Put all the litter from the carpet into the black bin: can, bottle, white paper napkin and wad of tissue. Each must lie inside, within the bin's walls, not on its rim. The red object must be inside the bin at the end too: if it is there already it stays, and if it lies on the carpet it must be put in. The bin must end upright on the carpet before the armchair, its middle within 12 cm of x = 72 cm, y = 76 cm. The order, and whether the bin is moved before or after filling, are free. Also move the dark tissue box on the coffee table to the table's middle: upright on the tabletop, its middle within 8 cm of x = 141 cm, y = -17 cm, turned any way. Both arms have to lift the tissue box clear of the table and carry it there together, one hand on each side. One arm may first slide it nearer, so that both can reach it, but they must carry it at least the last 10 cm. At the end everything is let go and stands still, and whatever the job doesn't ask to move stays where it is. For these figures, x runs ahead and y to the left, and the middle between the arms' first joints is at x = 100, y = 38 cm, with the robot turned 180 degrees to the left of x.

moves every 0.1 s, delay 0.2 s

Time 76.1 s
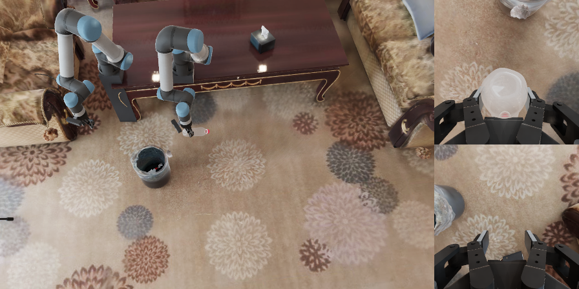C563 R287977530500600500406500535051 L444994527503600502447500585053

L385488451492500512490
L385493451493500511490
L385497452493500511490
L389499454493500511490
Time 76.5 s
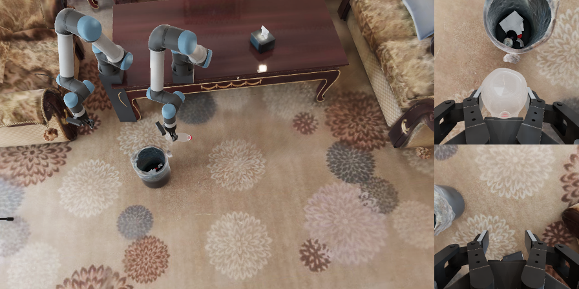C563 R287977530500600500406500535051 L417989515493600495447500585053

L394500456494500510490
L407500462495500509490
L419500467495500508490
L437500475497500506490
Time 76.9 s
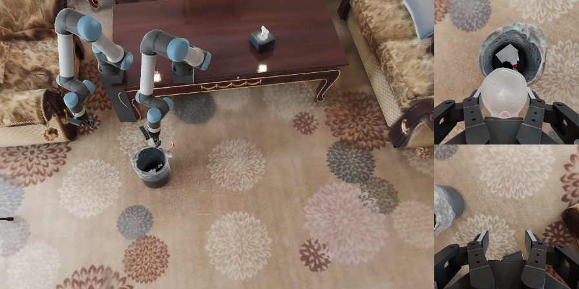C563 R287977530500600500406500535051 L391989505484598490447500585053

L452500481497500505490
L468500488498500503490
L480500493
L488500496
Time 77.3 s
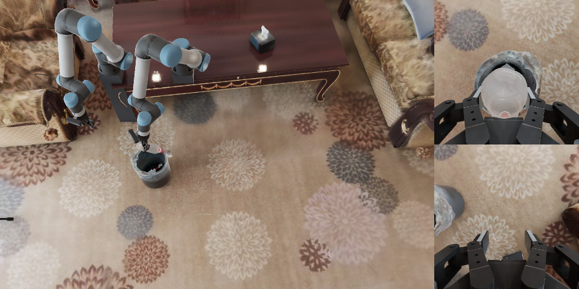C563 R287977530500600500406500535051 L374989498479597487447500585053

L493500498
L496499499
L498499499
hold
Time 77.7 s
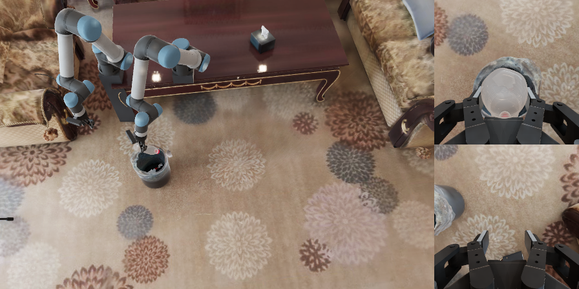C563 R287977530500600500406500535051 L371989497478597486447500585053

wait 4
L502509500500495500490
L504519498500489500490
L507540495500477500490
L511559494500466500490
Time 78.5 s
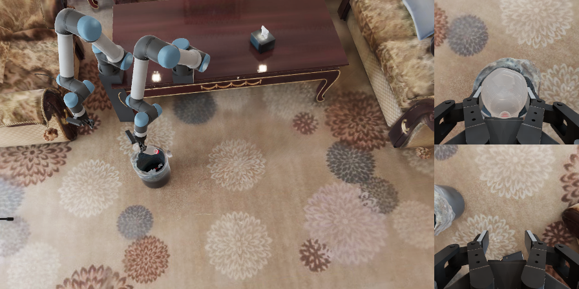C563 R287977530500600500406500535051 L370990497478596486446500584053

L514575492500457500490
L515585491500451500490
L516590490500450500490
L516593490500451500490
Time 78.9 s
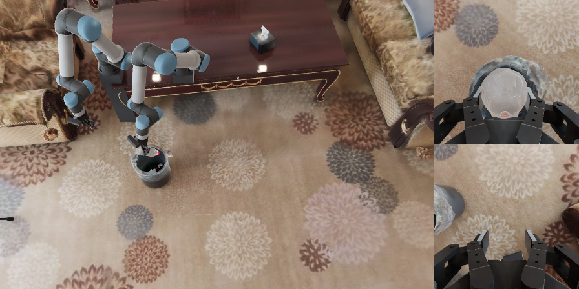C563 R287977530500600500406500535051 L372999495482597481427500568053

L513594492500461500490
L510594494500470500490
L506590497499481500490
L504585499499489500490
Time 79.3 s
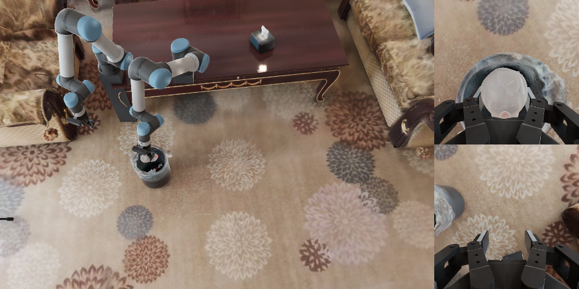C563 R287977530500600500406500535051 L376999493491597476406500535053

L502576500499494500490
L501569500
L501558500
L501550500
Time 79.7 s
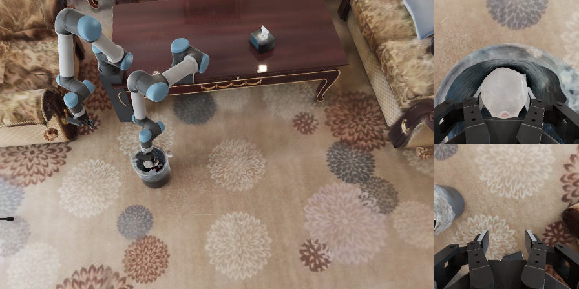C563 R287977530500600500406500535051 L377999492494597475403500523053

L500539501
L500530501
L500520500
L500512500
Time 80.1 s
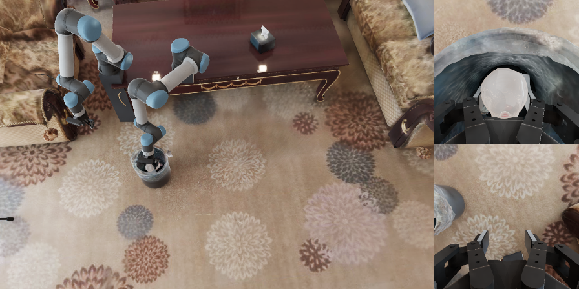C563 R287977530500600500406500535051 L377999492494596474402500522053

L500506500
L500503500
hold
hold
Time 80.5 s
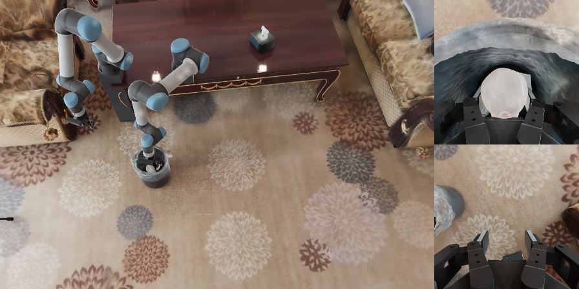C563 R287977530500600500406500535051 L377999492494596474402500522053

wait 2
R500500500500500500505 L501500500500500500527
R500500500500500500505 L500500500500500500527
R500500500500500500505 L500499500500500500527
L500499500500500500527
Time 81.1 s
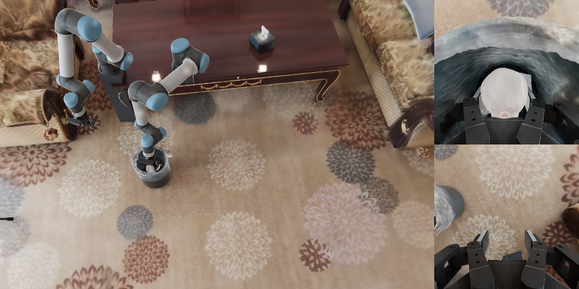C563 R287977530500600500406500535051 L377999492494596474402500522053

L500499500500500500527
L500499500500500500512
L501490501
L501480502
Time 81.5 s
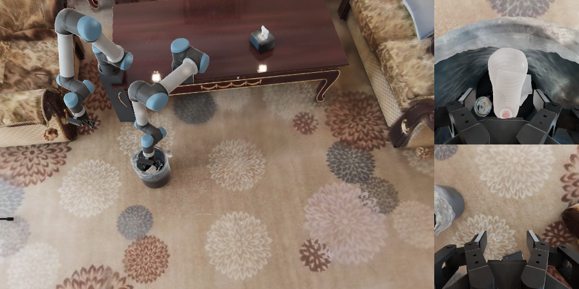C563 R287977530500600500406500535055 L377999492494596474402500522080

L501460504
L501443506
R509502496 L501423506
R517505493500502500500 L501408507
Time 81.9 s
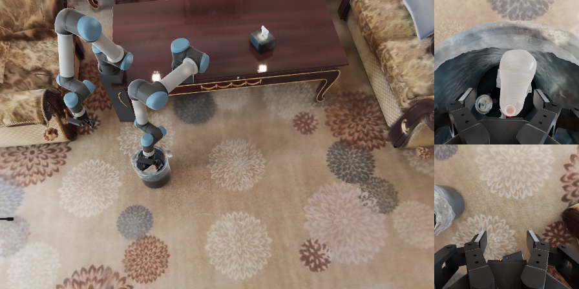C563 R287977530500600500406500535055 L377999493494596474402500522080

R539512484500505500500 L501396505
R558518476500507500500 L501387504
R577523468500509500500 L514388508501500500500
R590527463500511500500 L527390511502500500500
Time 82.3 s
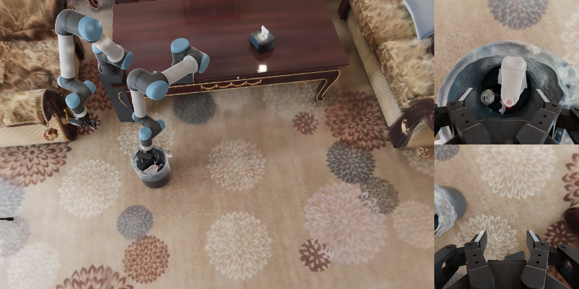C563 R291978528500600500407500536055 L377999494494596474402500522080

R598530460500511500500 L552409519504500499500
R603531459500512500500 L574427526505500499500
R605532458500512500500 L591444531507500499500
R606532458500512500500 L602456535507500499500
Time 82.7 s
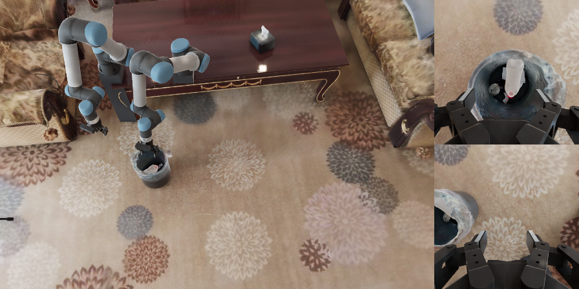C563 R311984519500600500410500544055 L383999496495597476402500522080

R607533458500512500500 L607462537508500499500
R607533459500512500500 L609465538508500499500
R607533459500512500500 L610467539508500499500
R607533459501512500500 L610467539508500499500
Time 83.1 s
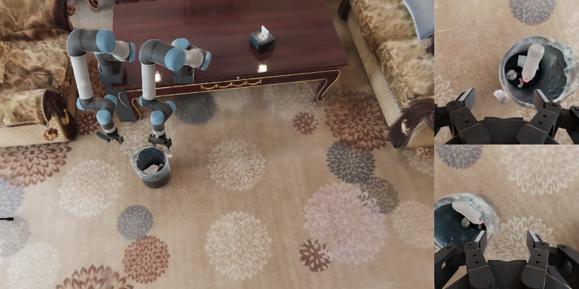C563 R336991508500600500415500553055 L406999503496598481402500522080

R607533459501513500500 L611468539507500499500
R607533459501513500500 L611468539507500498500
R606535460500512500500 L610468539507500498500
R605538460500512500500 L610468539508500498500
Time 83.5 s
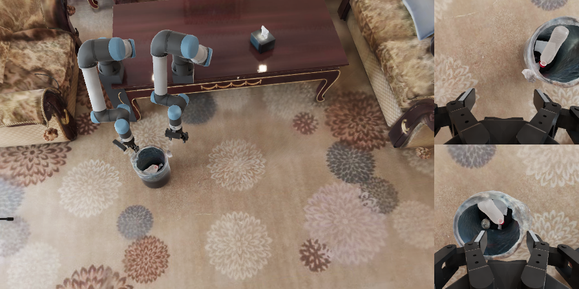C563 R361999497500600500421500561055 L433991511497599488402500522080

R592548466500510500500 L605469538508500499500
R579558471500509500500 L600470536507500499500
R557561480500507500500 L586474531506500499500
R539563487501505500500 L574477526505500500500
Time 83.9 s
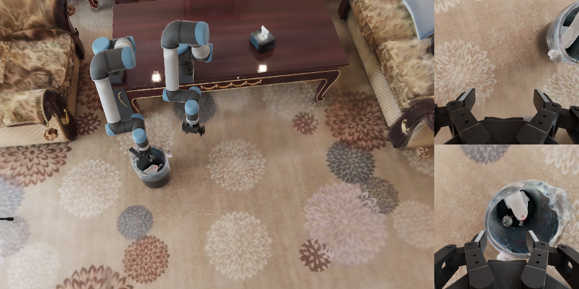C563 R385999487500600500427500569055 L459984520499600494402500522080

R523553494 L558481520504500500500
R512544497 L545485515
R506530499 L530489509
R503519500 L518492505
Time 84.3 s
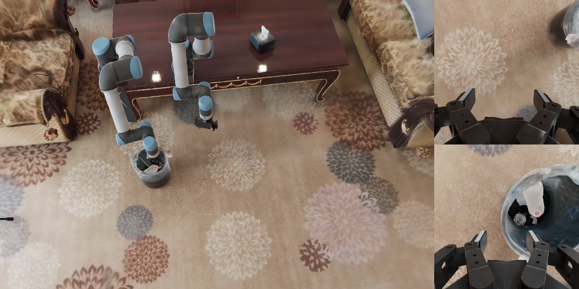C563 R396999482500600500431500572055 L478979526500600499402500522080

R502511501 L510495502
R501507501 L505496500
R501504501 L503497499
L502497499
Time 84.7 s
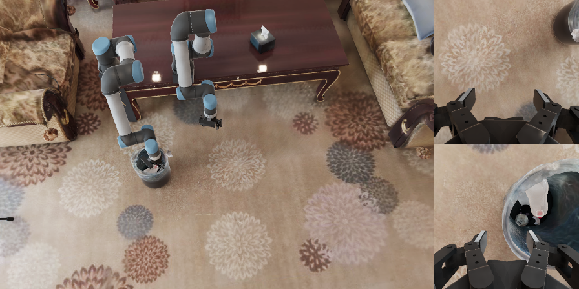C563 R397999482500600501431500572055 L483977528499600500402499522080

L502498499
L501498499
R500498500
R500498500
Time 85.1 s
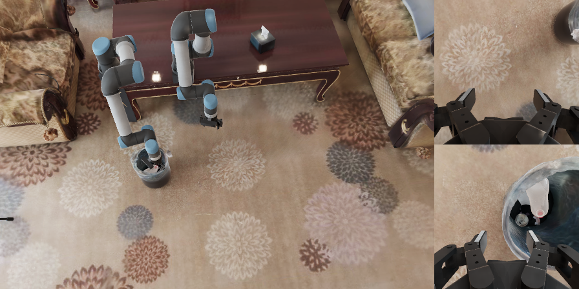C563 R397999482500600501431500572055 L484977528499600500402499522080

hold
hold
hold
hold
R500498499
R500498499
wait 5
R500509500
R500517499
R500533499
R500548499
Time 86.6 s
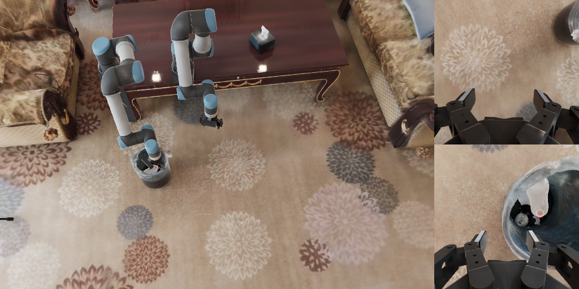C563 R397999482500600501431500572055 L484977528499600500402500522080

R499556500
R499560501
R499556501
R499552502
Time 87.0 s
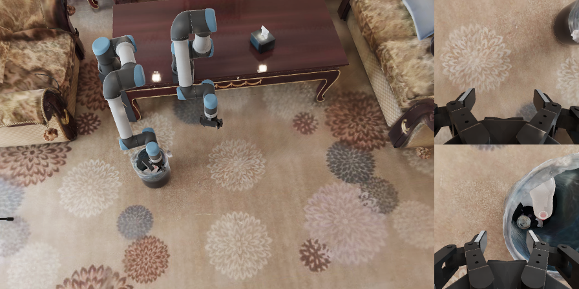C563 R397999481500600500431500572055 L484977527499600500402500522080

R499542502
R499534502
R499524502
R499517502
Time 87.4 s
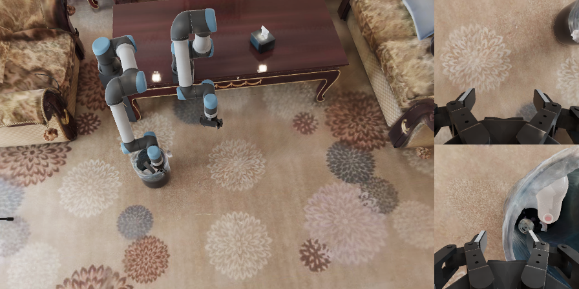C563 R397999481500600500431500572055 L484977527499600500402500522080

R499511502
R499508502
R499506502
R499504502
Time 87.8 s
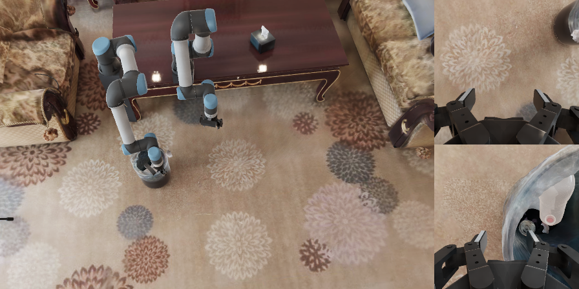C563 R397999481500600500431500572055 L484977528499600500402500522080

hold
hold
hold
hold
